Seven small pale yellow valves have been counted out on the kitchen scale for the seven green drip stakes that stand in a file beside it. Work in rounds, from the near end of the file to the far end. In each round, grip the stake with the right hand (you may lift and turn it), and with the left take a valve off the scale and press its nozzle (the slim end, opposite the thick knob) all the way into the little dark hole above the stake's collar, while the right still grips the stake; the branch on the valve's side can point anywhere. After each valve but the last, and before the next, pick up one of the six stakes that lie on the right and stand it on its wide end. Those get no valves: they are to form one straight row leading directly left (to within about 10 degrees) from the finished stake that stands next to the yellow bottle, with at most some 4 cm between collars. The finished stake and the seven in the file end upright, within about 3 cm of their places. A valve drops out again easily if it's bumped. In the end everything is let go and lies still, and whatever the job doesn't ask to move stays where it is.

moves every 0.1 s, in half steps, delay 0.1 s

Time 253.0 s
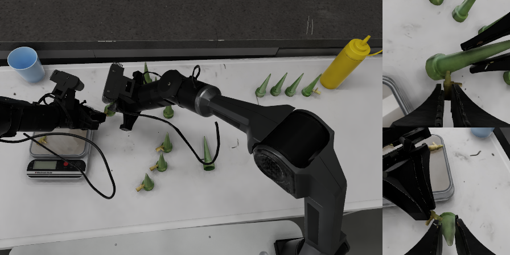C563 R462657343430568521515485598013 L457662338559571538578463449007

L504504494
L504504494
L505504492
L504502494
L502502494
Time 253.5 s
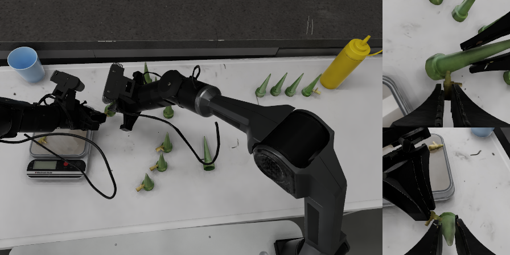C563 R462657342430568521515485598013 L457662338559571538578463449007

hold
R500498504
R502498506
R502498506
R502498506
R502498504
R500498504 L502500502
R500498504 L502500504
R500498504 L505500508
R500498504 L509500513
R500498504 L505500508
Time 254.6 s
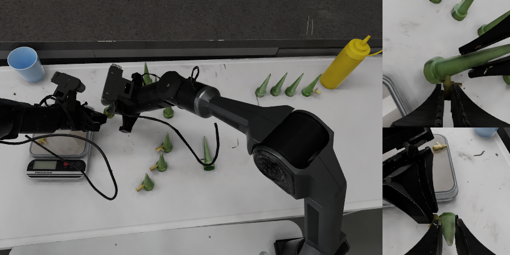C563 R462657341430568520514486598013 L458662337558572538578463449007

L502500502
hold
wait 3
L502500500500502498514
hold
L500500500500502498519
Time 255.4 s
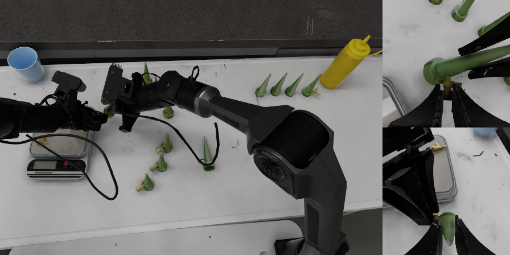C563 R461657342430568520514485598013 L458662338558572538578464449014

R502506498 L500500502500500500510
R504508496 L500498502500500500505
R504508496
R504508496 L498498504
R504508496 L498498504
R504506496 L498498502
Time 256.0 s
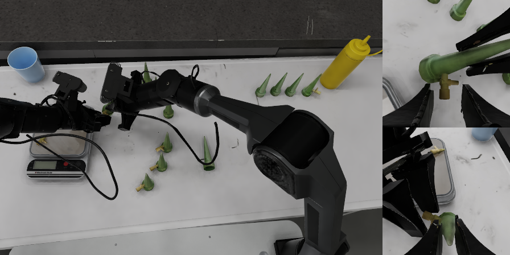C563 R461656342429568521514485598013 L458663338559571538577463448028

R502504498 L498498498
L495494492
L489490487
R510502499500500498490 L481480483502498500500
R520502499498500496490 L478470476506496500500
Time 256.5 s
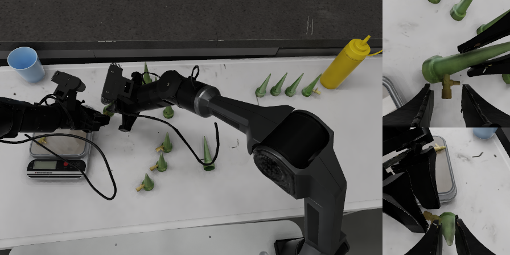C563 R462657342430568520514486598013 L457662337559571538577463448028

R548504498495502490490 L478464472508494501500
R574504497491502485490 L480458474510492501500
R570506497489502485490 L485466479510494501500
R575508495489502483490 L487470481510494501500
R581512492487502481490 L487472483510492501500
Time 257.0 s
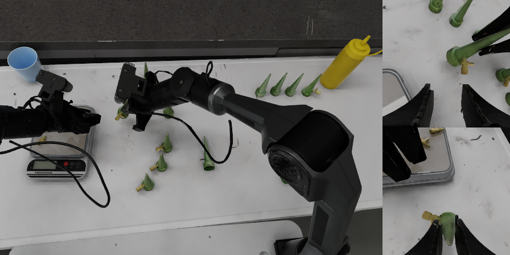C563 R472656341434573519515488598013 L454654334557569544579467449028

R587514490485502481490 L485470485510492501500
R593516491485504479490 L487474489510492501500
R595518491485506479490 L486480493508492501500
R587520490485506479490 L490486493506492500500
R577528492485506481490 L490492497504494500500
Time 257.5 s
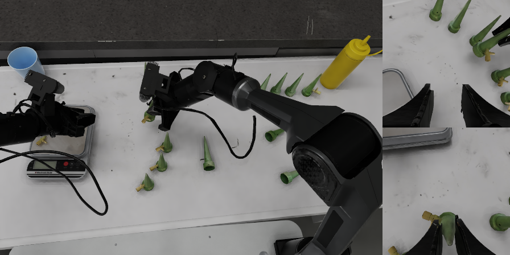C563 R488656340444581515516493598013 L452649331556566550581470449028

R567534491487504483490 L492498499504494500500
R549532492489504487490 L492502501502494500500
R531538494491502489490 L494504502
R518542495491500491490 L494504504
R514542495492500493490 L494504504
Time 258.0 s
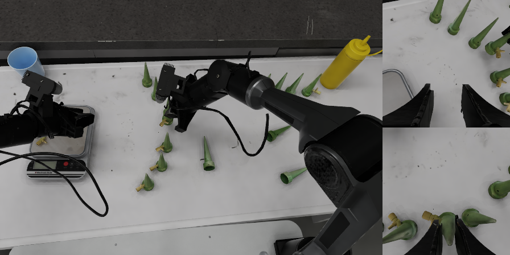C563 R498658339450586513518495598013 L452648330556565551581471449028

R512548495490500493490 L494502502
R512550495490500493490 L496502502
R510550499492500493490
R510548499492500495490
R508548501492500495490
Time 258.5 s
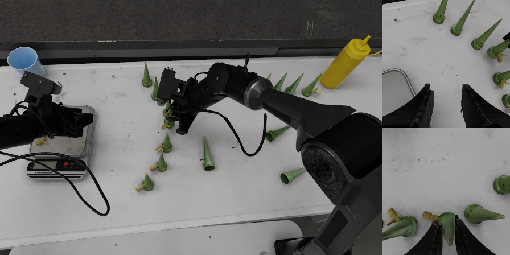C563 R499661339452587511518497598013 L451648331554565553582471451028

R508548499492500495490
R508542499494502496490
R508534499494502496490
R506530498494500498490
R506528496494500498490
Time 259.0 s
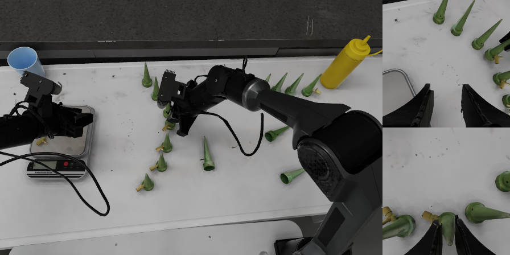C563 R499664339453587511518497598013 L451648331554565553582471451028

R506530496494500498490
R506530496494500496490
R506524498494500496490
R504514498
R502506500
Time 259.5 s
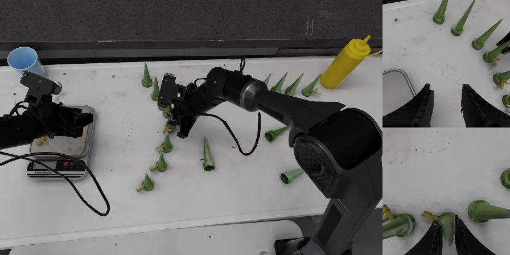C563 R500667339453588509518499598013 L451648331554565553582471451028

hold
hold
R500500500500500500514
R500500500500500500514
R500500500500500500511
hold
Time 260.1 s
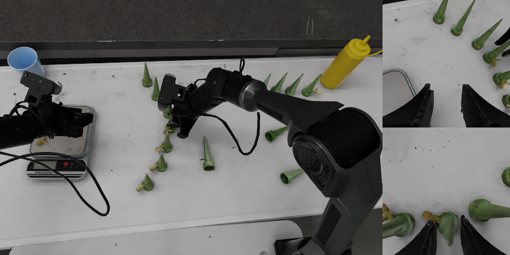C563 R500668339454588509518500598025 L451648331554565553582471451028

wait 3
R502492500 L498500500
R504488498
R516470497 L494504500500502504500
R525450494504502502500 L492506499500502506500
R541432491508510505500 L486508501501504508500
R551428488510516507500 L480512505501506512500
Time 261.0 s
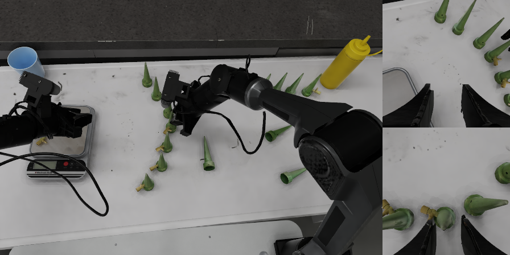C563 R502663339453588511519498598025 L450648331554566553583472451028

R539452489508512507500 L482510505501504510500
R540472495500520504500 L477512506501506512500
R544486497492528503500 L471514508501508514500
R550496500484538503500 L465518511501510518500
R554504500478540502500 L463520509501510520500
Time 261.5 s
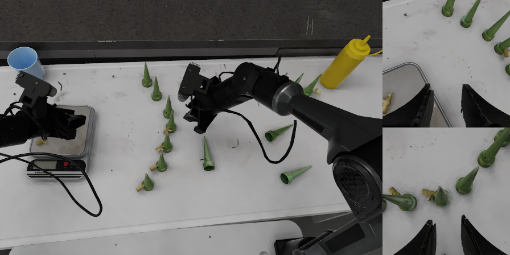C563 R511655338453586518533498595025 L445651331550570551583478448028

R554512496474542500500 L461520509501512520500
R555514494472542500500 L459520509501512520500
R555514494472542500500 L459520509501512520496
R555514494474542500500 L459520509499514520500
R553514494474542500500 L461520509499514520500
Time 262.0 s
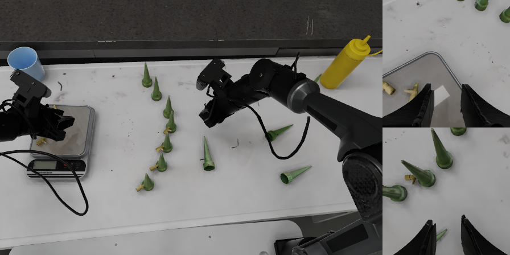C563 R522656339458589517559513580025 L438654332544576548581489443026

R553514492474542498500 L461520509499514520500
R553516492474544498500 L463520507499514518500
R553516492474544498500 L463518507499512516500
R553516492474544498500 L468514506499510514500
R553516490472542498500 L471512506501510514500
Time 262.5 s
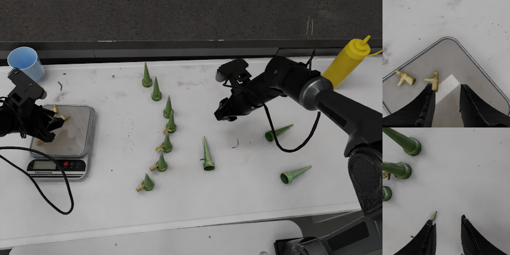C563 R533658339463592514580524555025 L431658333540581543577496436025

R553518490472542498500 L477508506501508512500
R551518492474544498500 L481506507499506510500
R550518496474544498500 L487504507500504506500
R550520498474544498500 L492502505
R550520498474544496500 L494500504
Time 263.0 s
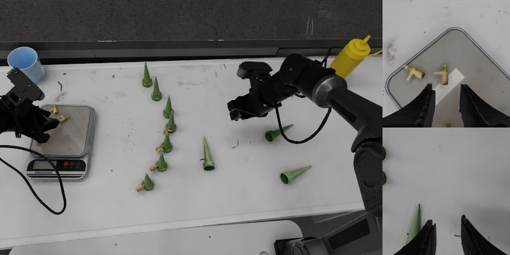C563 R543659339468594511593529522025 L428660334538583541574500432025

R550520496474542496500 L494500504
R551520494474542496500 L494500504
R551520494474544496500 L494500504
R551520494474544496500 L496500504
R551520494474544496500
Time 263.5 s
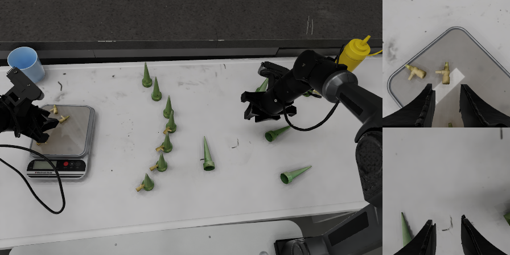C563 R553661340472596507595528488025 L427660334538583541573500432025

R551520492474542496500
R551520492474542496500
R551520490474544494500
R551520490474544494500
R551518490474544494500
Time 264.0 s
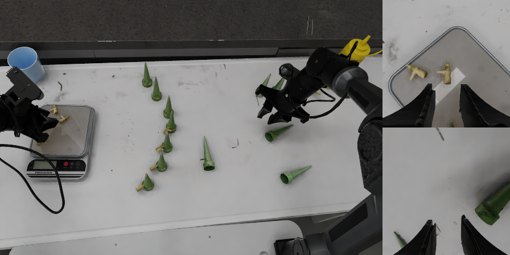C563 R563663341476597502586522454025 L427660334538583541573501432025

R551518488474542494500
R551518488474542494500
R547518485476540494500
R535516487480530497500
R529514486482524497505
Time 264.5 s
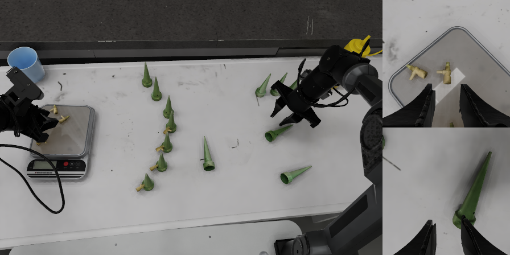C563 R573665341479598497568513428025 L427660334538583541573501432025

R525512486482520497505
R525512486484518497500
R523510484484516497500
R517510483486510497500
R515510483486510497500
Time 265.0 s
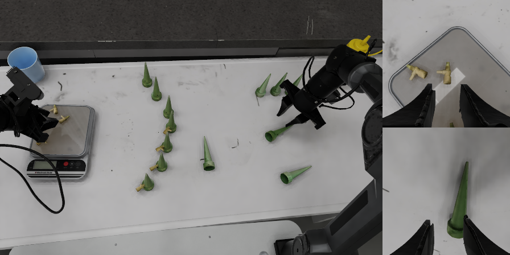C563 R578666341480598495556507417030 L427660334538583541573501432025

R517510483486510497500
R517510485486512497500
R513510485488506497500
R507508482488502499500
R503508482490498499500
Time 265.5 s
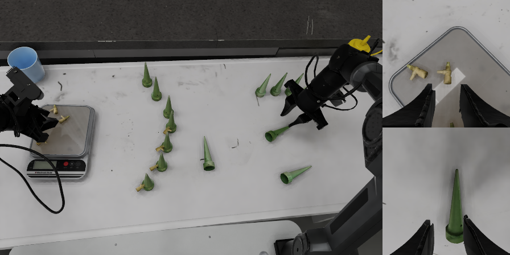C563 R580667342481598494549504413030 L427660334537583541573501432025

R503506482490498499500
R503506484492496499500
R503506484492496499500
R503506486492498499500
R501504490
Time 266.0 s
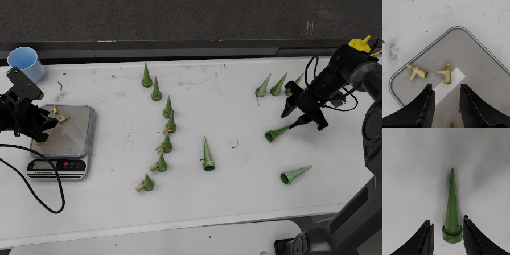C563 R581667340481598491549502413030 L427660334537583541573501432025

R500502494
hold
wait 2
R498512500500500504500
R496522498497500508500
R494532498495500510500
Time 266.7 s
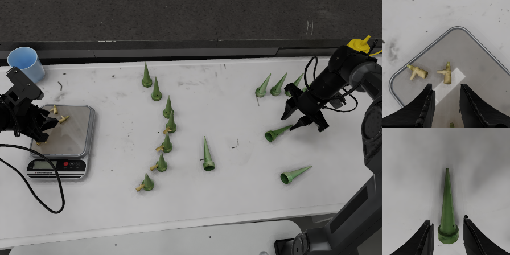C563 R581668339481597489550500413030 L427660334537583541573501432025

R492534497497500512500
R492532499497500512500
R494528502499500510500
R494522502499500508500
R494518504499500508500
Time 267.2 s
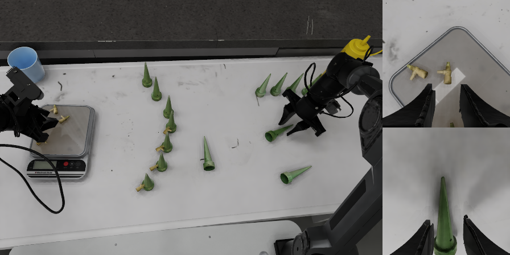C563 R581674338476596485550499413030 L427660334537583541573501432025

R492518503499500508500
R494518504501500508500
R494514506501500508500
R494508506502500506500
R494504506
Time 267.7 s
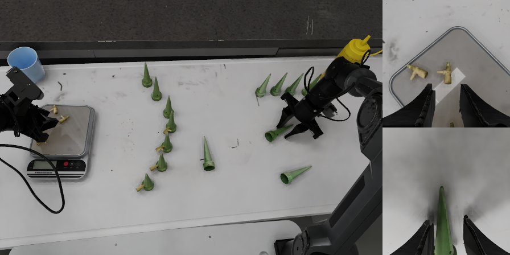C563 R581678338472595483550499413030 L427660334537583541573501432025

R494500504
R494498504
R494498504
R494498504
R494498504
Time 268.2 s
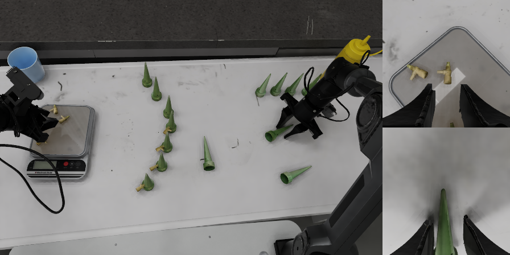C563 R581678338472594483550499413030 L427660334537583541573501432025

R496498502
hold
hold
hold
R500500500500502500470
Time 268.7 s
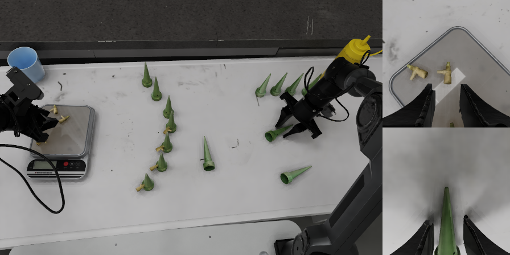C563 R580678338471594483550500413030 L427660334537583541573501432025

R500500500500500500470
R500500500500500500484
R500500500500500500489
R500500500500500500489
R500500500500500500489
R500494500502500500490
R500488500
R500470500510500497490
R498454502516498495490
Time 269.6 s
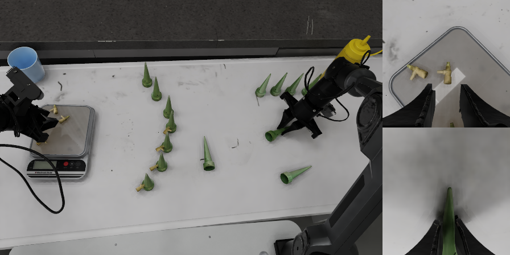C563 R580678339471594484550501413012 L427660334537583541573501432025

R496450506527494490490
R491456511533490486490
R487466517537484483490
R484472523540482479490
R486474525542480477490
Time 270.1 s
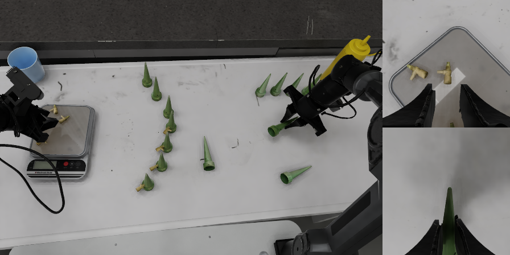C563 R579669340477597501554513417012 L427660334537583541573501432025

R488474527544478477490
R490472529546478475490
R492472533548478475490
R491470537548478475490
R491470539548476475490
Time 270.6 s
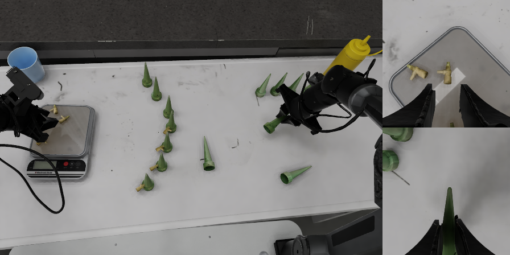C563 R575664342488596524566526430012 L427660334537583541573501432025

R491470543548476473490
R491470545550476472490
R489470547550476472490
R488470549552474472490
R486470551552474472490
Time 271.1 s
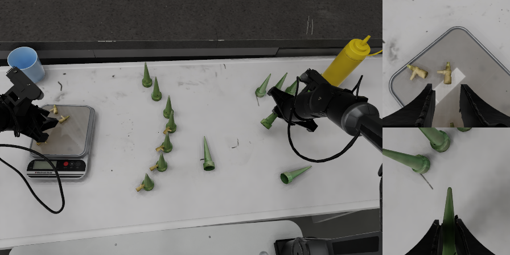C563 R571660345495588546579532448012 L427660334537583541573501432025

R486466555554474472490
R484462557554474472490
R482458557556474472490
R478456559556474470490
R476452558558474470490
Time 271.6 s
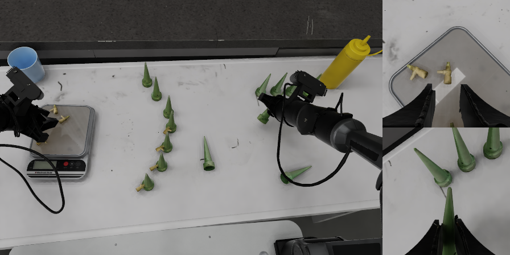C563 R568659350498575566591529470012 L427660334537583541573501432025

R476450558558474470490
R476454558558476474490
R472454556558476472490
R466450556560476472490
R464446556560476472490
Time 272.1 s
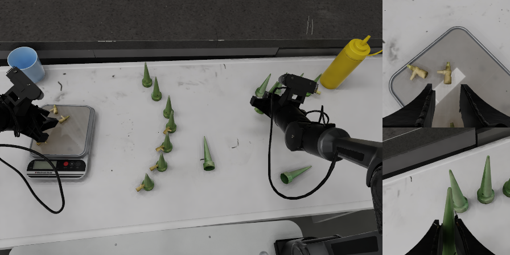C563 R565656356498556583598519490012 L427660334537583541573501432025

R462442553562476472490
R464446554560478476490
R462450551558480478490
R466470552545484485490
R468486554535486489490
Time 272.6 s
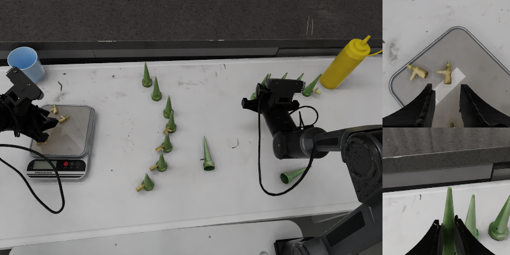C563 R561656362495536593600504504012 L427660334537583541573501432025

R472494556527488494490
R474492554524490498490
R476486550524492500490
R481470543526492500490
R481464539528494500490
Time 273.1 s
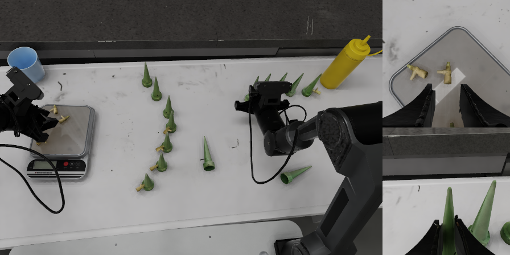C563 R559666368493537593600500507012 L427660334537583541573501432025

R484472531524494502490
R484476529522494502490
R484482525520494501490
R484486523518494501490
R485492517516494501490
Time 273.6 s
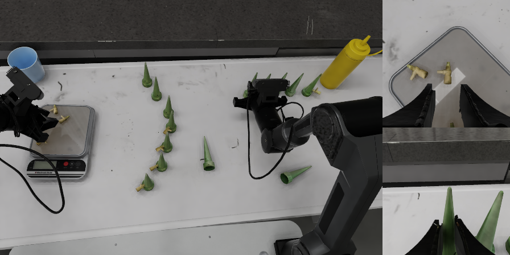C563 R558666371493533594600500507012 L427660334537583541573501432025

R485498513514494501490
R485498511512494501490
R485496509510494501490
R485496507508494501490
R485496507508494501490
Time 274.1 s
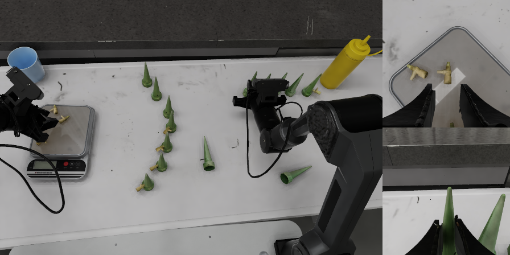C563 R558666372493530595600500507012 L427660334537583541573501432025

R485496507508494501490
R485496507508494501490
R488496505508494501490
R488496505506494500490
R490496503504496500490
R492498501
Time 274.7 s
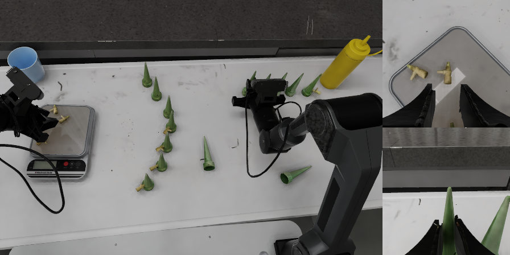C563 R558666373492528596600499509012 L427660334537583541573501432025

R494498502
R494496502
R496498502
R496498500
hold
R498498500502498502516
R498498500502498502516
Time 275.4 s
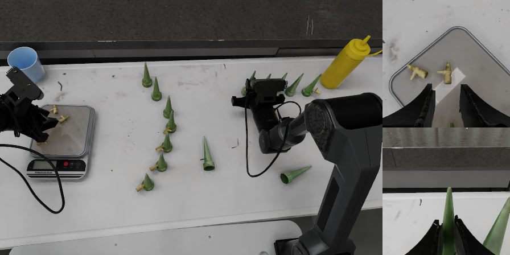C563 R557666373491527596600499509013 L427660334537583541573501432025

R500498500502500500512
R502478504508502501500
R506470506510502499500
R506470506510502499500
R508474507508502499500
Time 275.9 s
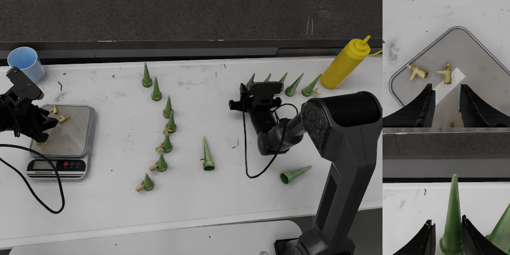C563 R556669372489531595599500511026 L427660334537583541573501432025

R508478501506502500500
R507484492
R508482475
R509478461
R510464449
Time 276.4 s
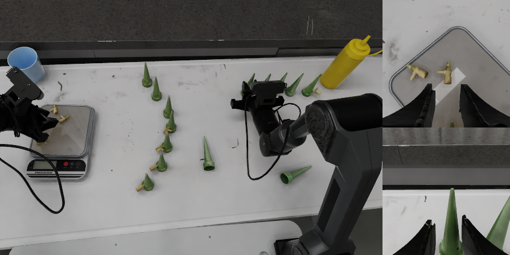C563 R556665370490528595599499511026 L427660334537583541573501432025

R508452442
R498446446502498494500
R488448449501494490500
R471472464489488479500
R458494475480484470500
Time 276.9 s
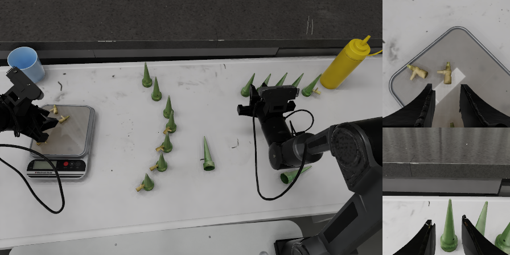C563 R557653360489525596599496512026 L427660334537583541573501432025

R445510486475480464500
R440514492473478462500
R438510497471476464500
R436510495470474466500
R434512495468472468500
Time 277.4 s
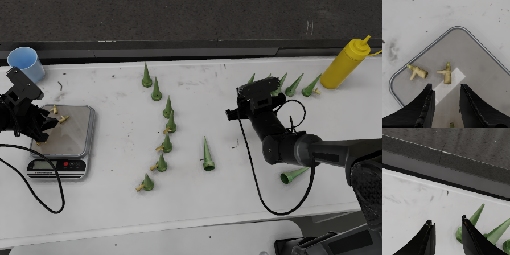C563 R546652357483542589593477528026 L427660334537583541573501432025

R434514493468470470500
R432512491468466474500
R433512489466464477500
R433512489465462481500
R433512487465460483500
